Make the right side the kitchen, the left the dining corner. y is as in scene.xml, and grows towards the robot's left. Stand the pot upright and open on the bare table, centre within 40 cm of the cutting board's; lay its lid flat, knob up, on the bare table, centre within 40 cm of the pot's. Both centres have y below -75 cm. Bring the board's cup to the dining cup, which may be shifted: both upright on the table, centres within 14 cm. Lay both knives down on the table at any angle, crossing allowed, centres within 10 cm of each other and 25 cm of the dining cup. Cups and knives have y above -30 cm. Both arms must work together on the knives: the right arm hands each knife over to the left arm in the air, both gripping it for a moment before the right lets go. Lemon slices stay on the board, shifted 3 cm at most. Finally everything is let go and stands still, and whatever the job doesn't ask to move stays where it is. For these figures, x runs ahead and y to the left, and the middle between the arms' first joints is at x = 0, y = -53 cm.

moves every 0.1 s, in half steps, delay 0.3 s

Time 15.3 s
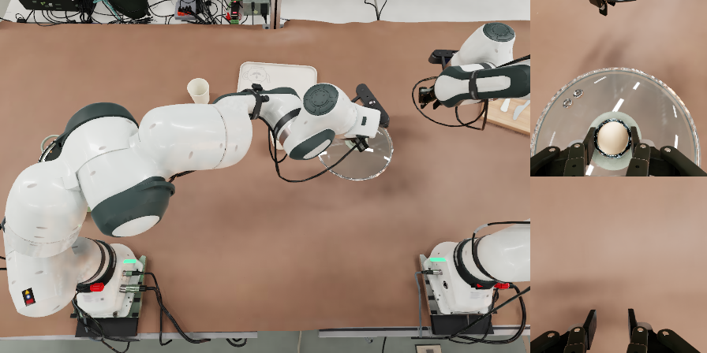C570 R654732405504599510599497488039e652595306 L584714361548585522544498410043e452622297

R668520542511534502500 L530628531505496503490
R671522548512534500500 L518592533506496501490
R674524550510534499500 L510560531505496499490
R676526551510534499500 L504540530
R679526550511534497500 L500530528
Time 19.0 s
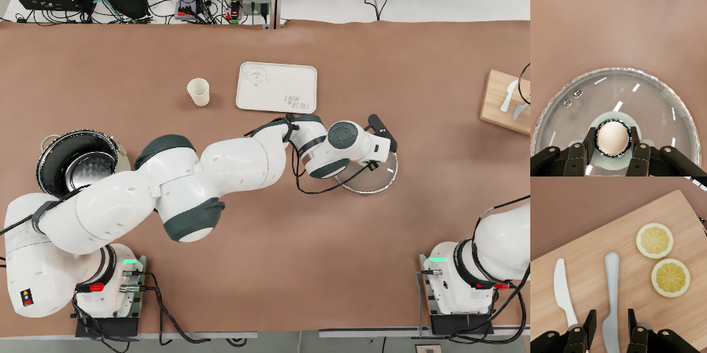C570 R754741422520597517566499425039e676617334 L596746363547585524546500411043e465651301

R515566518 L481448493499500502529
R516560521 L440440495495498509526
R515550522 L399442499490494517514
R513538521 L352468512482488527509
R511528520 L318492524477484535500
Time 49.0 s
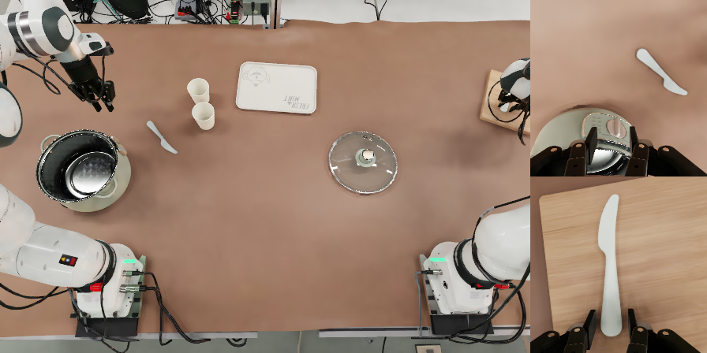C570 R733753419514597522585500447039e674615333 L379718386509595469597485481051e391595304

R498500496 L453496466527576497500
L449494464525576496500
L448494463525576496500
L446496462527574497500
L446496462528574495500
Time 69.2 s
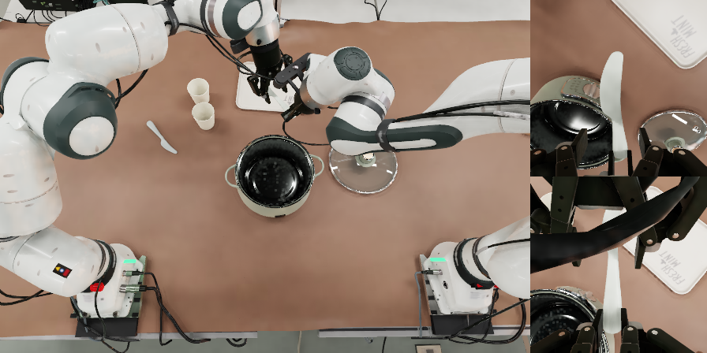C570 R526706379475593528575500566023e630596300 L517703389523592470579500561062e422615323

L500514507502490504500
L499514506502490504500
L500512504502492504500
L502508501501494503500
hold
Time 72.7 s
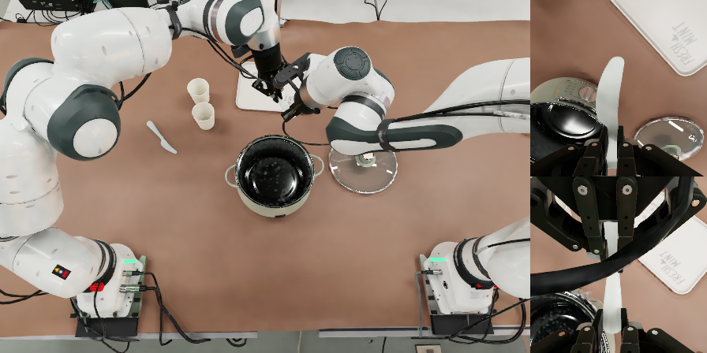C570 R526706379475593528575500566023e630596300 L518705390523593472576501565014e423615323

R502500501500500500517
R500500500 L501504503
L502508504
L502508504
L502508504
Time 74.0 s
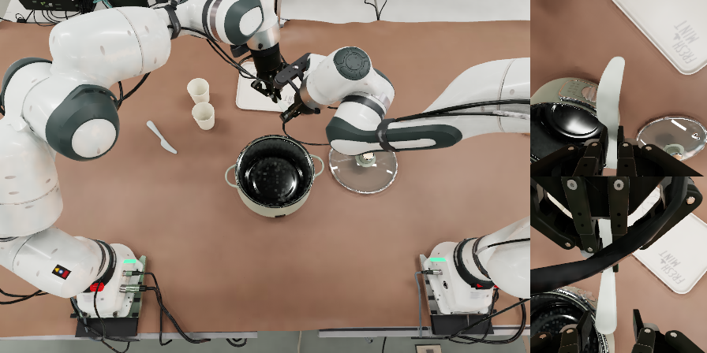C570 R526706380476593528575500566050e631596299 L517705389522593471577501563014e423614323

R539474456491496492500 L407516529501498498490
R539510453481492485500 L371524523499500497490
R536550449472486477500 L339534506498502496490
R531574451464482470500 L322532487497502494490
R519580455463480472500 L315530476497502494490
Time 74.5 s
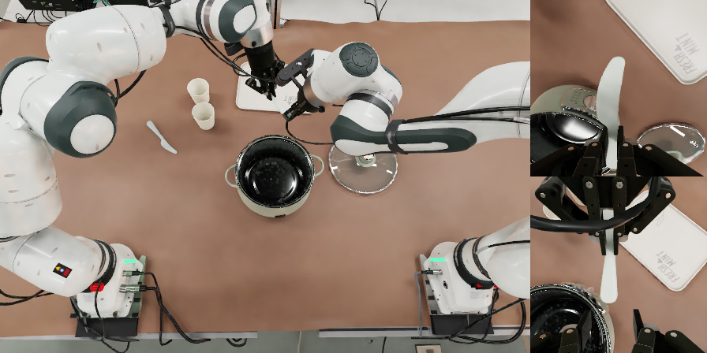C570 R530700376478594527574498567050e633594296 L508708395523593472576501565014e419613323

R506580462462480473500 L312528470497500494490
R496568470468484479500 L315526469497500494490
R492554477472488484500 L319526469498500492490
R488532484479494492500 L323528471498502492490
R487512486485496498500 L326530473500502493490
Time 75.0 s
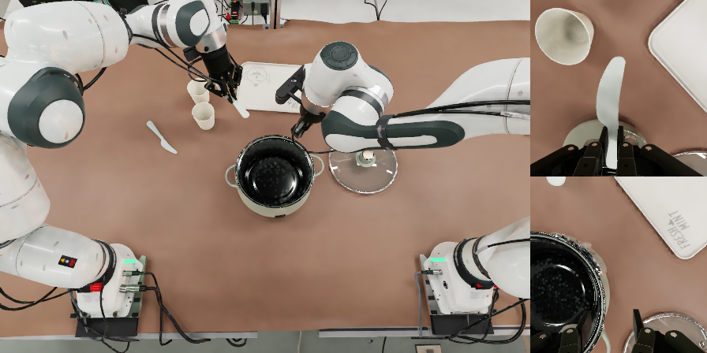C570 R537713368497600509565495576050e630597300 L475718396525591468575503566014e408607322

R488500489490498501500 L334540476499500490490
R492496486492498502500 L342550478499500490490
R493494484492500502500 L370578480501500491490
R495496485492500502500 L396604484501500494490
R494496490493500500500 L438616487
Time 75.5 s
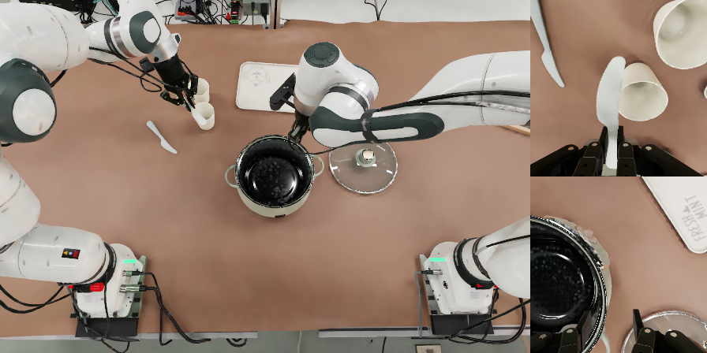C570 R536718367501600504563497578050e626600305 L441728394528589465575503566014e398604320

R497498494 L467622493
L489604498500504496490
L498584503501504494490
L500556507501502494490
L503538511503502495490
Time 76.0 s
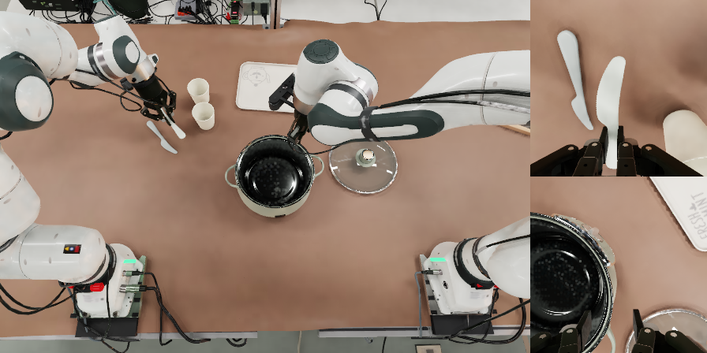C570 R536717365501600500562500578050e626600305 L426749391528589465575502567014e394608325

L501516514
L501504514
L502498513
L502496513
L503496511
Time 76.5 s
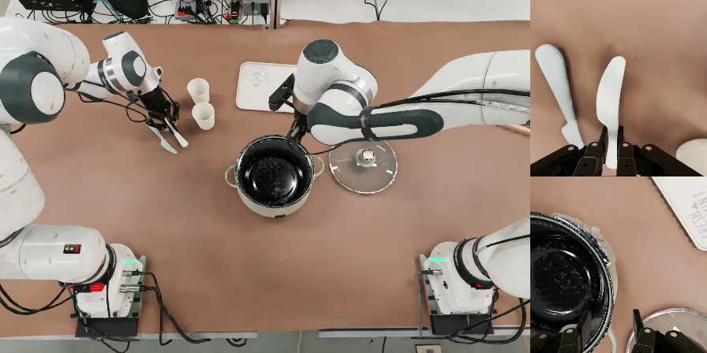C570 R536717365501600500563500578050e626600305 L426758390529589465575502566014e394613330

L499498509
L500500504
hold
hold
hold
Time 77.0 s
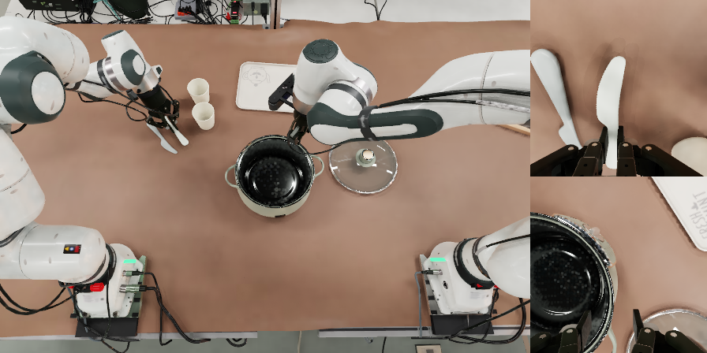C570 R535717365501600500563500578050e626600305 L426757392530589466575500566014e394613330

hold
hold
hold
hold
hold
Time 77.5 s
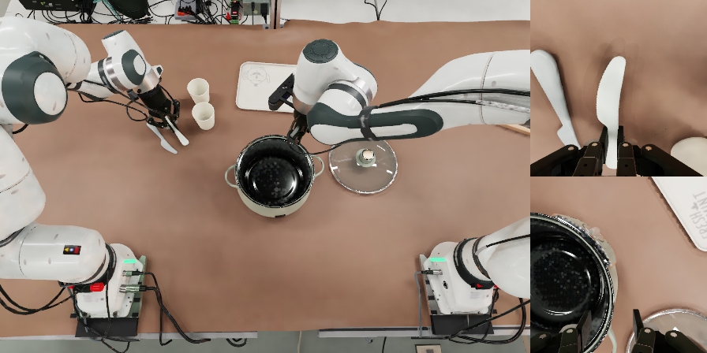C570 R535717365501600500563500578050e625600306 L426757392530589466575500566014e394613330

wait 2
R494520499 L498498499498500499526
R486542496 L498498499500500500526
R483562497 L498476499500500500526
R481576501 L498452499500500500516
R484574504 L490416497
R489566507506502501500 L482384494
R492542509507502500500 L471360490501498503540
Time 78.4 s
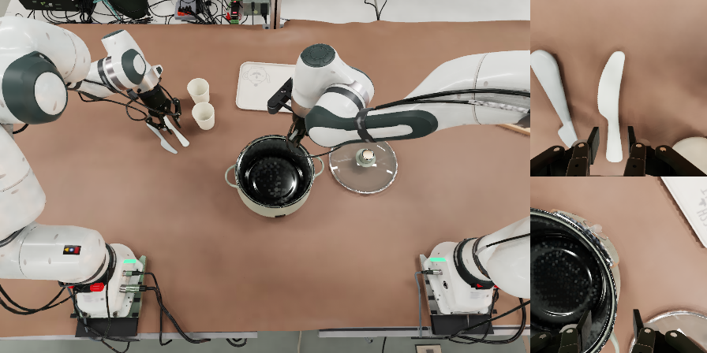C570 R534725364500600497562502578050e623602308 L427755392530588465576500565040e394611329

R497520510509502501500 L462348485502498504540
R498506511510502499500 L458360480502496504540
R497498512510502499500 L457378478501496505535
R500498512510502499500 L462410473500496507523
R500498512510502499500 L468436472500496507511
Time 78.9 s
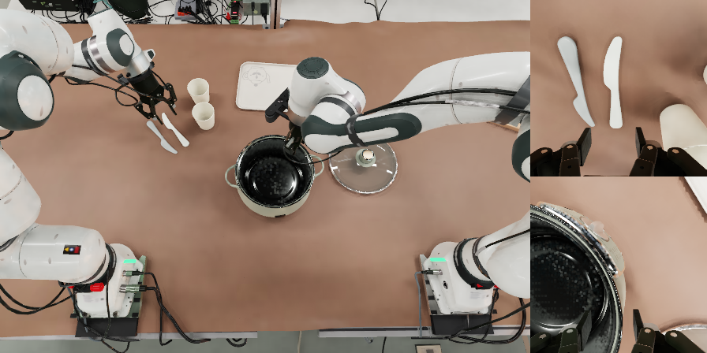C570 R533732364500600495562504578050e621605312 L423733393532588465576498564072e393605321

R500500507507502500500 L476464474499498509500
L480484475499498509500
L484494477499498509500
R504500500 L483496478499498509500
R505500499 L483496478499498509500
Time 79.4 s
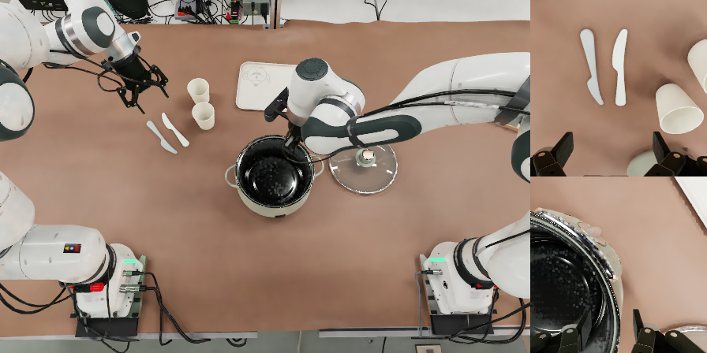C570 R532732365500600499563501578050e621605312 L421722393533588465576497565089e392600315

R505500499 L483496481499498509500
R504500498 L485494482499498509500
R504498498 L489492487501498505500
R504498498 L495494493
R503496499 L499496497
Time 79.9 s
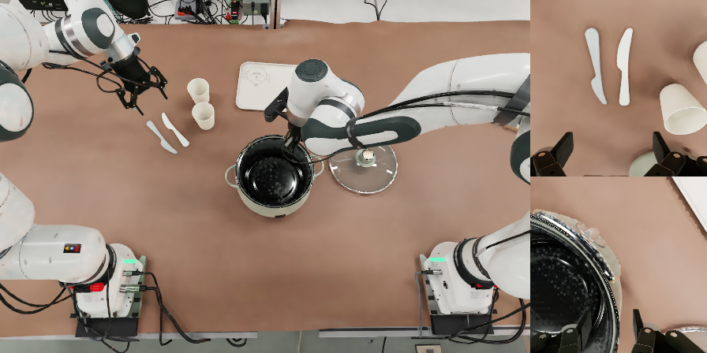C570 R533732365500600499563500578050e620605311 L419723391531588464576500565089e392600314

R503496499
L501506505
L502508508
L500506507
L501504505
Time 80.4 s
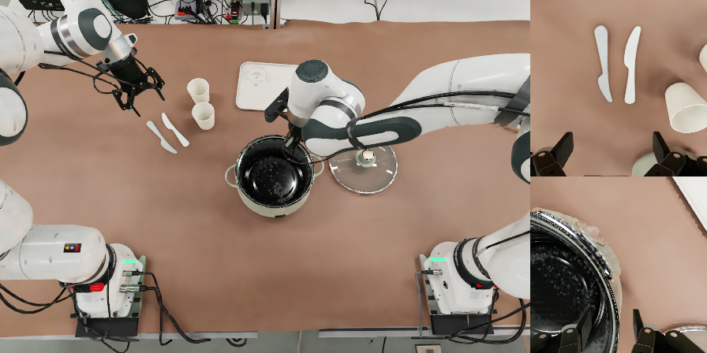C570 R533732365500600500563500578050e621605311 L419721389530589465576500566089e392598311

L501504505
L501504505
L500504504
L500504504
R500522500 L500504504
R500544500 L501504505
R497558501 L501504505
R495566501 L501502505
R491562504 L501500505
R489554503 L501498505
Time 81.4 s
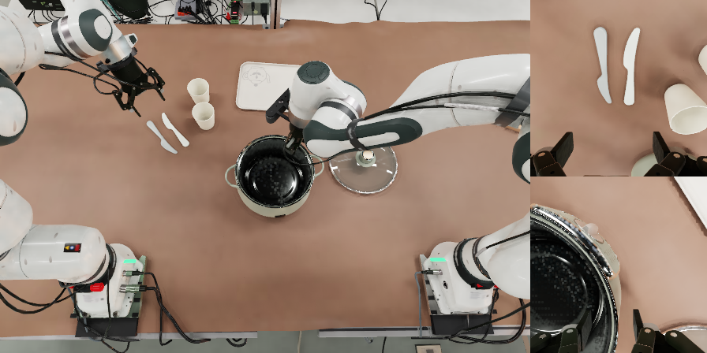C570 R534734365500600500563500578050e620605312 L419722390530589465575500566089e392598312

R488536505 L501498503
R486522504
R486514504
R486510504
R486510504503500499460
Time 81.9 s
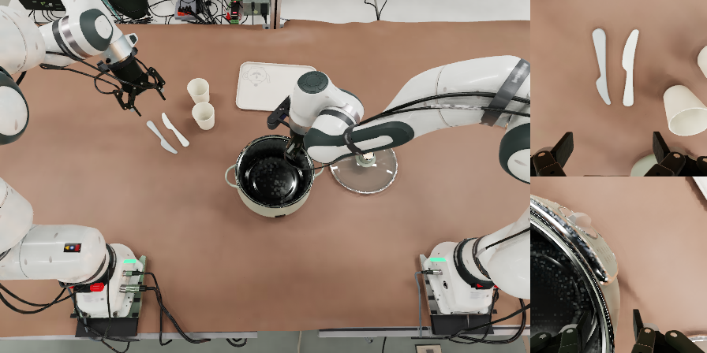C570 R535742364500600499563501578050e619608314 L419722390530589466575500566089e392599312

R488510505503500499460
R488510505500500500460
R491510504500500500469
R494508506498500499481
R494508506498500499481
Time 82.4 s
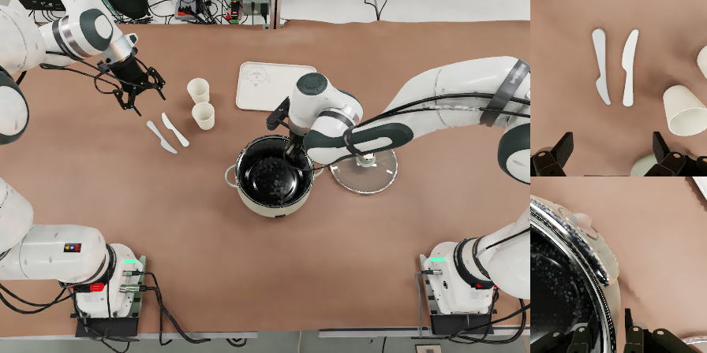C570 R534742364500600500563500578020e618608314 L419722390530589466575500566089e392599312

R494508506498500499481
R494508506
R495508504
R495508504
R495508504
